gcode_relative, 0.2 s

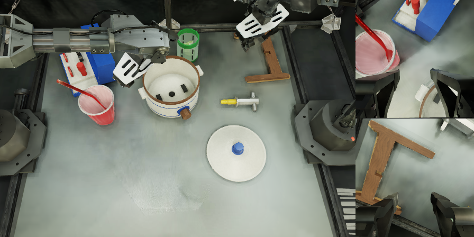R 250 -255 118, 14 3 -99, -50 86 -5, 49. L 129 112 145, 23 48 -85, 82 -56 -10, 45. Camera -317 -14 778, 44 -1 -90, -3 -100 0

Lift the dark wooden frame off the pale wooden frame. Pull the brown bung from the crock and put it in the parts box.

T1 G91 G1 X-3.0 Y-19.8 Z-12.9 A0.9 B-0.6 C-5.7 S49.5
T2 G91 G1 X-12.0 Y-23.0 Z-1.6 A-0.4 B0.0 C-5.4 S44.4
